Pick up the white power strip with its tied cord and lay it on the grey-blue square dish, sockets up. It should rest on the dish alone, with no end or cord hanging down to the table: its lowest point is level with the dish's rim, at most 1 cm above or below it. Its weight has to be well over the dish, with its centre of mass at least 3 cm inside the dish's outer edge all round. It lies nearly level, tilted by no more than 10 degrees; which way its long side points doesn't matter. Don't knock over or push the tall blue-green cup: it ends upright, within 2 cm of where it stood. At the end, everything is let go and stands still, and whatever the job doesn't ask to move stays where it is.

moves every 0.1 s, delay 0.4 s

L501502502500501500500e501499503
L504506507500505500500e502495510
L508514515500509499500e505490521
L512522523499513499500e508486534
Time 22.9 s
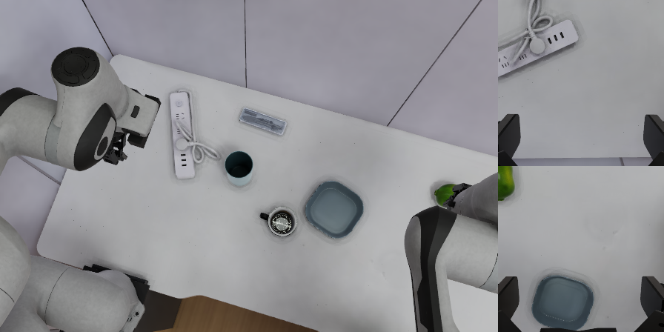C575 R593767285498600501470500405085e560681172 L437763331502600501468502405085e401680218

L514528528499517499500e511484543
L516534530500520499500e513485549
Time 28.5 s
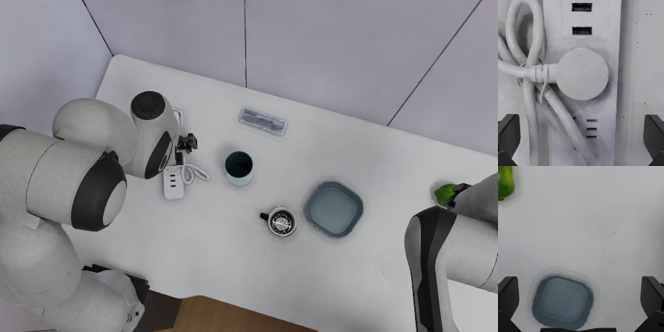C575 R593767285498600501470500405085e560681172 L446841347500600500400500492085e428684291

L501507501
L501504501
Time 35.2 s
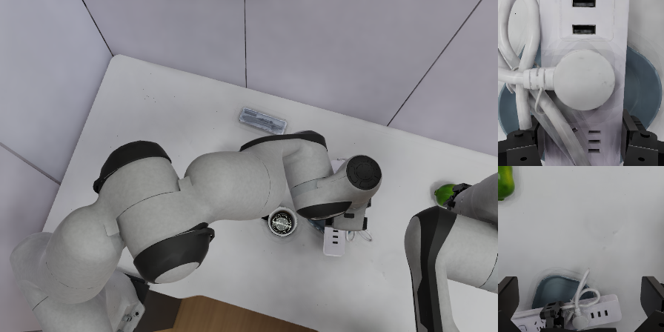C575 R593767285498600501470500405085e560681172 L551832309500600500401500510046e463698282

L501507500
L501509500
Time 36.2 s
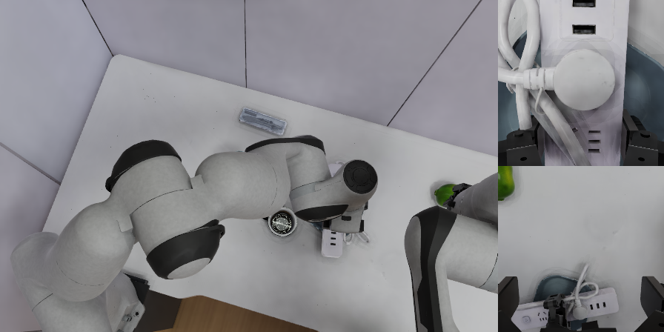C575 R593767285498600501470500405085e560681172 L552839309500600500401500510046e466702283

L500503500
L500503500
L500503500
L500502500500499500539
L500502500500499500539
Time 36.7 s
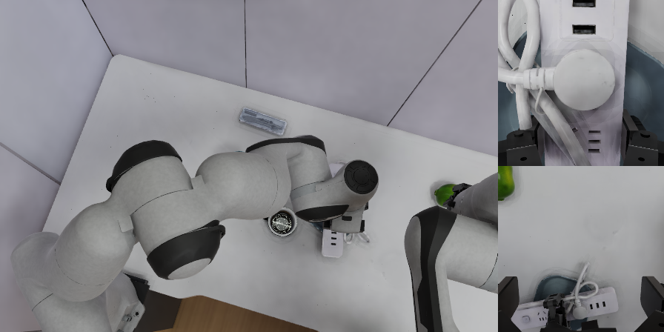C575 R593767285498600501470500405085e560681172 L552839309500600500401500510046e467702283

L500501500500500500539
L501499500500500500531
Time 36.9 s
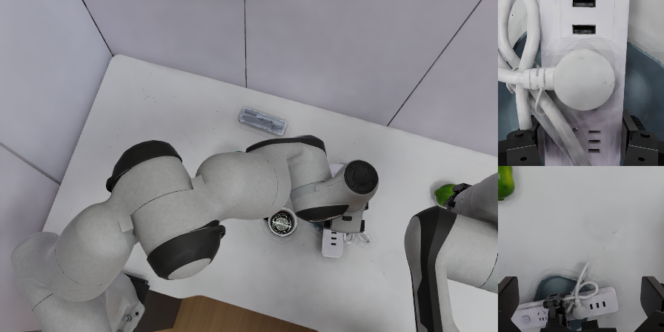C575 R593767285498600501470500405085e560681172 L552839309500600500401500510046e467702283

L501486500500500500523
L500476500500500500515
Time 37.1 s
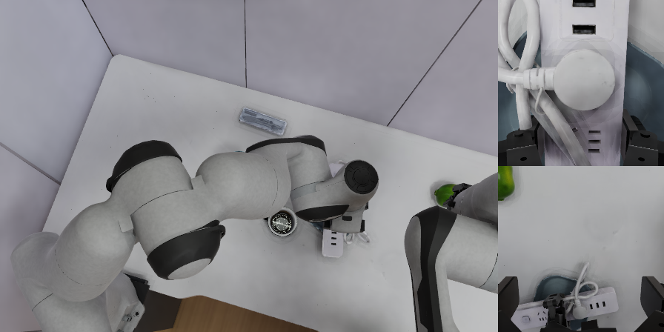C575 R593767285498600501470500405085e560681172 L552839309500600500400500510046e467702283

L498458499499500500507
L497449498
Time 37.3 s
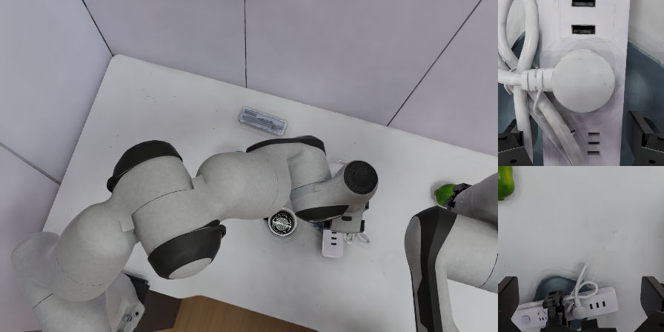C575 R593767285498600501470500405085e560681172 L552840309500600500400500509066e467702283

L496449499
L497454498
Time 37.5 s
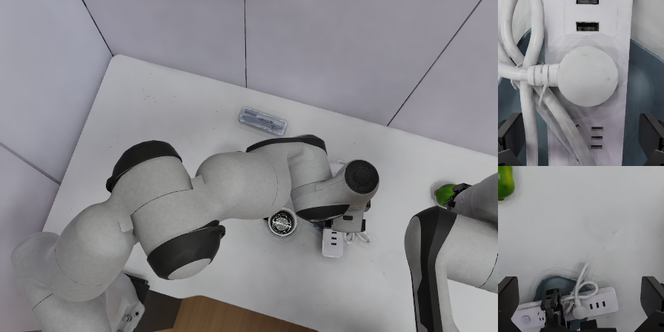C575 R593767285498600501470500405085e560681172 L552837309501600501400501509082e466701283

L498477497
L498494498
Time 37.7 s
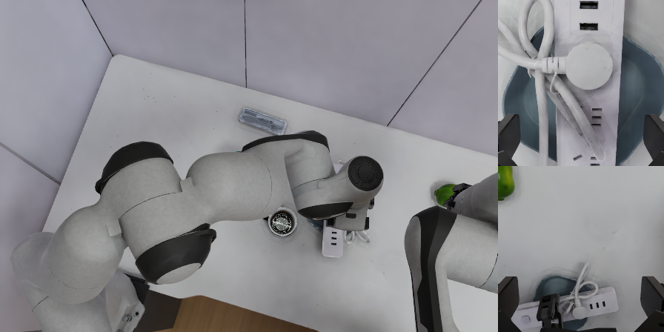C575 R593767285498600501470500405085e560681172 L553831309501600501400501509085e464698281

L499504498
L500502499
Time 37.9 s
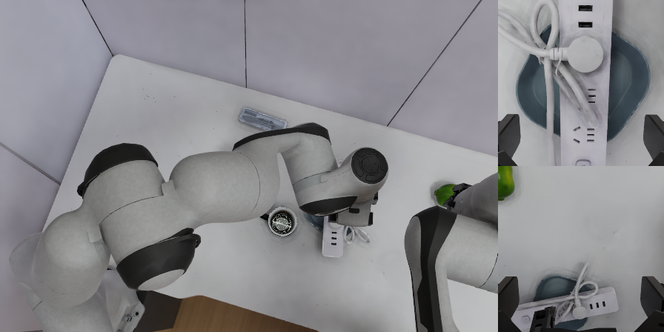C575 R593767285498600501470500405085e560681172 L552819310501600501400501509085e458692279

hold
L499499499
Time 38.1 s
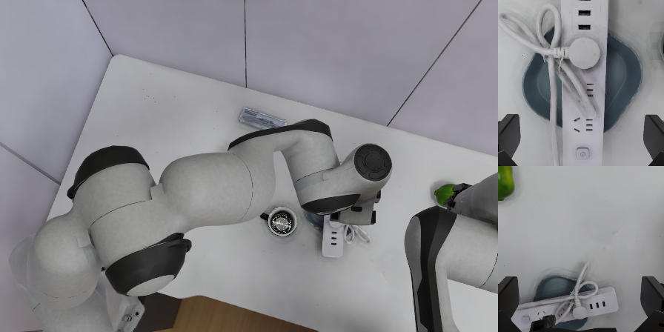C575 R593767285498600501470500405085e560681172 L552813309501600501400501509085e456690277

L499499499
hold
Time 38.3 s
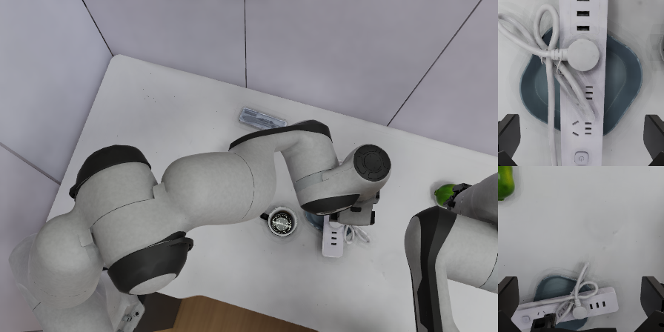C575 R593767285498600501470500405085e560681172 L552814309501600500400501509085e456690278

hold
hold
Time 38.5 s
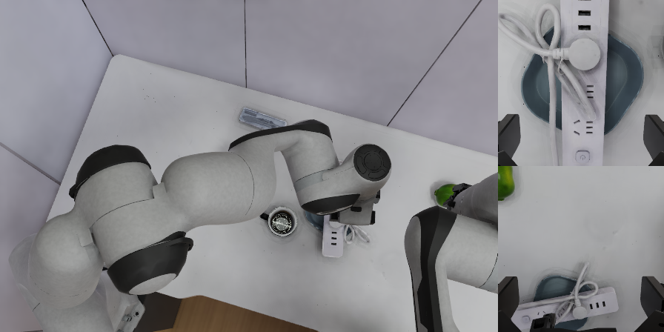C575 R593767285498600501470500405085e560681172 L552814309501600500400501509085e456690278

hold
hold
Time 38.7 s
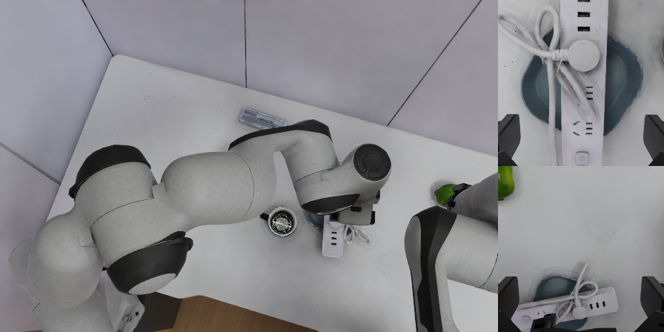C575 R593767285498600501470500405085e560681172 L552814309501600500400501509085e456690278

hold
hold
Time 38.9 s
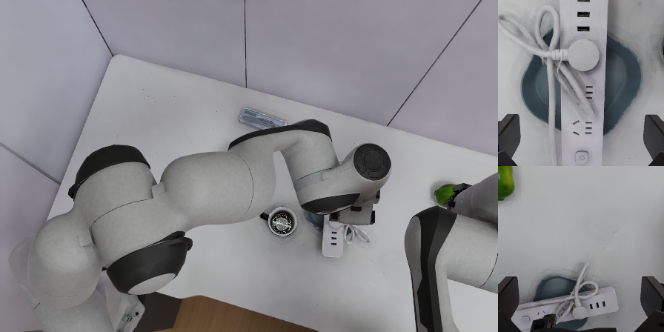C575 R593767285498600501470500405085e560681172 L552814309501600500400501509085e456690278

hold
hold
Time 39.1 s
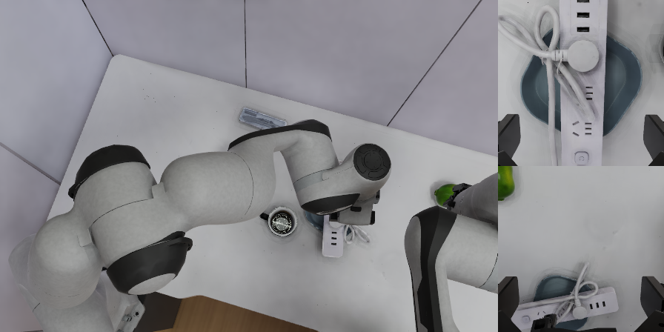C575 R593767285498600501470500405085e560681172 L552814309501600500400501509085e456690278

hold
hold
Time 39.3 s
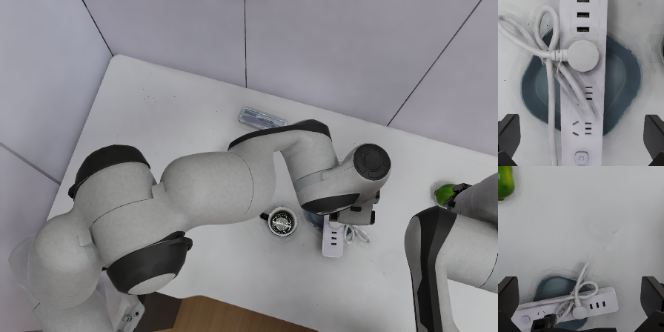C575 R593767285498600501470500405085e560681172 L552814309501600499400501509085e456690278

hold
hold
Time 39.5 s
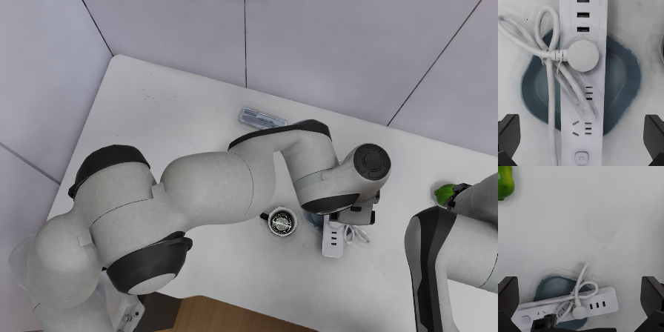C575 R593767285498600501470500405085e560681172 L552814309501600499400501509085e456690278

hold
hold
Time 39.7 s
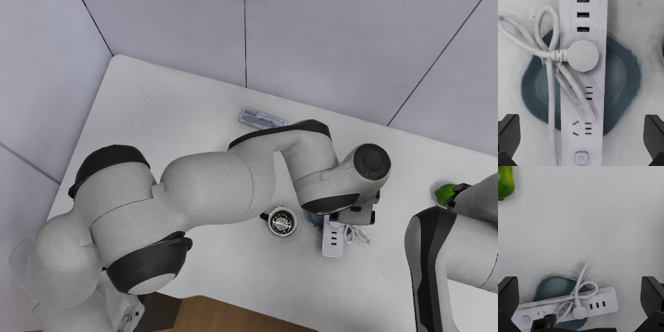C575 R593767285498600501470500405085e560681172 L552814309501600499400501509085e456690278

hold
hold
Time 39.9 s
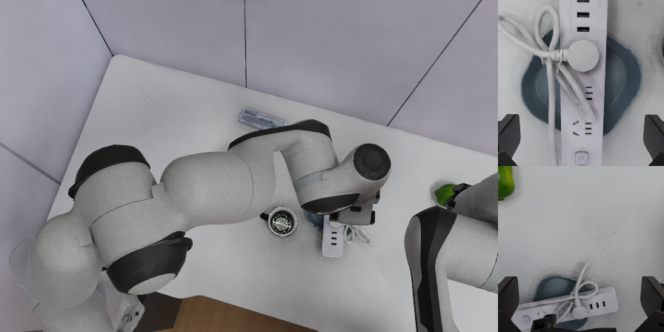C575 R593767285498600501470500405085e560681172 L552814309501600500400501509085e456690278

done
